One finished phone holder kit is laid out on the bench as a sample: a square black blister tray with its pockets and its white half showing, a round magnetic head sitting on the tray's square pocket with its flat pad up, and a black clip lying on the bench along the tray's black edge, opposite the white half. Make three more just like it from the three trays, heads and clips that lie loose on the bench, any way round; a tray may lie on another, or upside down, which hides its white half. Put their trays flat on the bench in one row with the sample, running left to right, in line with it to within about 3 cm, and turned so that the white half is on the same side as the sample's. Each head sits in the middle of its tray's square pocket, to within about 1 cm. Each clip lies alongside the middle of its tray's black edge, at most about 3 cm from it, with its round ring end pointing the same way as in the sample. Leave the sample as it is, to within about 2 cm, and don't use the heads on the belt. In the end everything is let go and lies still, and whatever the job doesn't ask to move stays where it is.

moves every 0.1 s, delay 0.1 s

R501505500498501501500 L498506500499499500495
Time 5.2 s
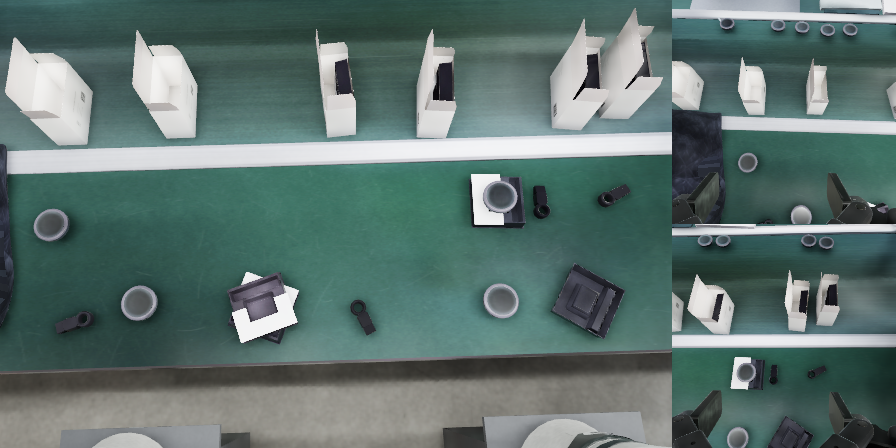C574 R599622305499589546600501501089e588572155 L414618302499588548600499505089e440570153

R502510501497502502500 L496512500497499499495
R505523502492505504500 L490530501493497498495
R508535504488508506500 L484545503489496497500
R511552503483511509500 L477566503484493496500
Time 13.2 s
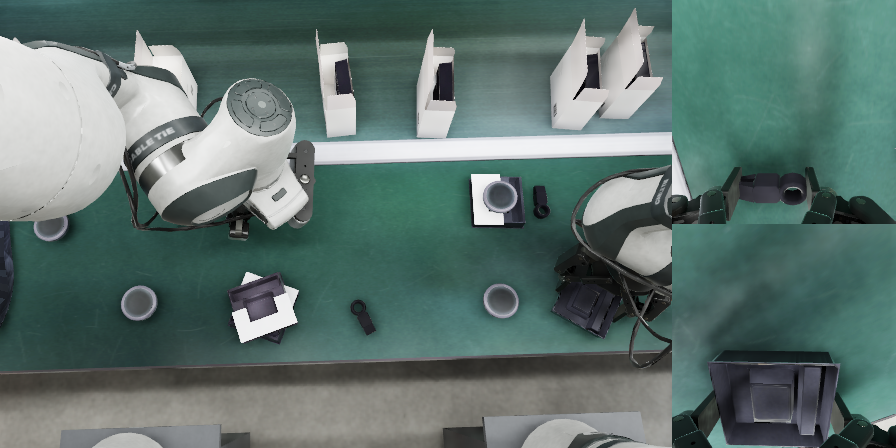C574 R602716277483595474585500448089e592548247 L465714316477597501497500400056e442556257

L498500500
L497500500
L498500500
hold
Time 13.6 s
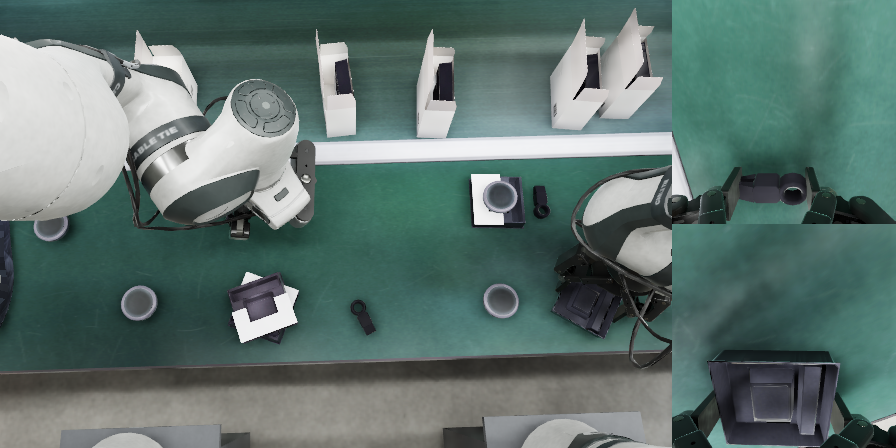C574 R602716277483595474585501448089e592548247 L465714316476597501498500400056e443556257

hold
hold
hold
R500500500499500500465 L505500499
R500499500499500500465 L509500498
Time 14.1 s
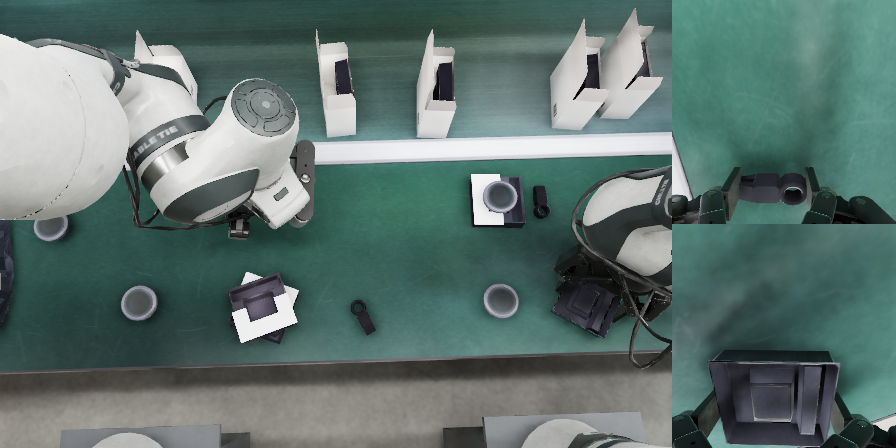C574 R602716277483595474585501448088e592548247 L465714316475597501498500400056e443556257

R500498500499500500469 L509502498
R500498500499500499479 L507504498
R500494500499500499482 L505503498500500499520
R500489500499500499482 L502502499500500499520
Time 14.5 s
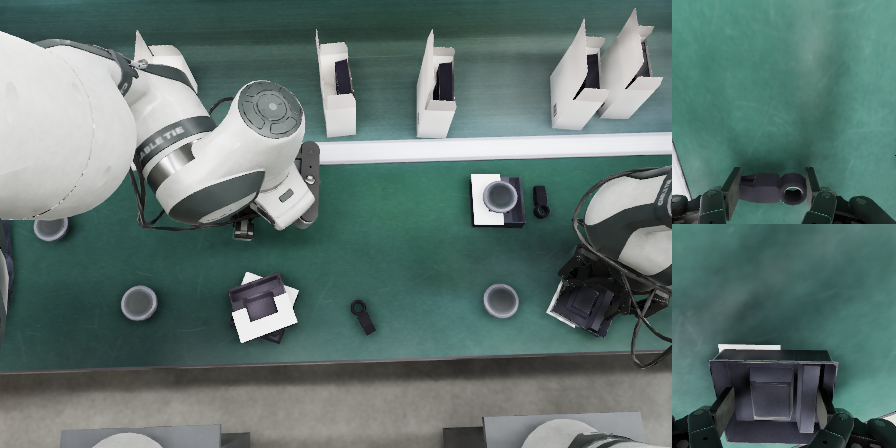C574 R602715277483595473586501449072e592548246 L466714316475597501497500400056e443556258

R493479502498503502482 L501498499500500499520
R486470505498506505490 L501496499500500499513
R468466511495512511490 L501486498
R454464518492517516490 L501477497
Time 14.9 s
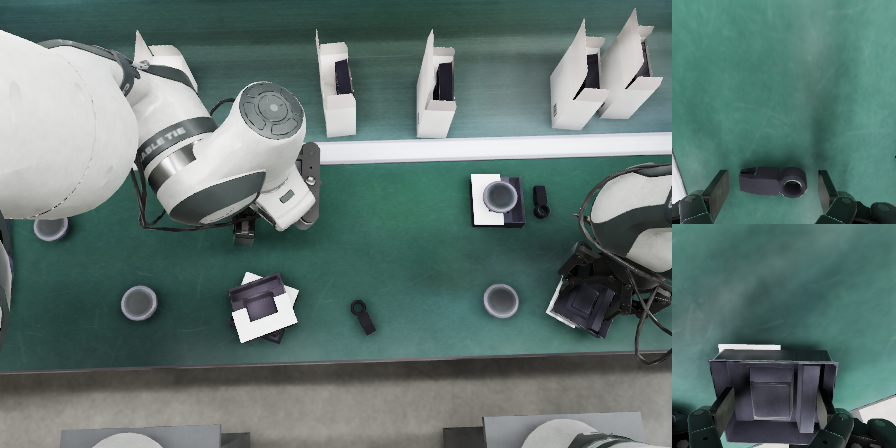C574 R600711277480594471585502447072e592546241 L466715315475597501497500400076e443556257

R435463526487523522490 L503467496499497497500
R421464533484525526490 L504459495498495494500
R412466537481526529490 L508459493496487488470
R410469538479526531490 L510463492493481483470
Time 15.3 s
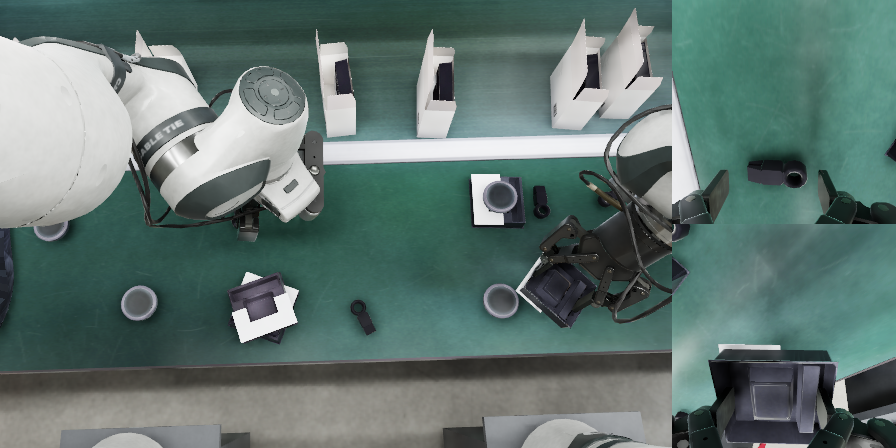C574 R581698281453582468570513429072e592545237 L469708316478598499503500400075e443554254

R411473537478525533490 L514468487489472477472
R412476537478524534490 L517472485485466473482
R413478538478523536490 L521474485483462470492
R413479538478523538490 L524474487482461469500
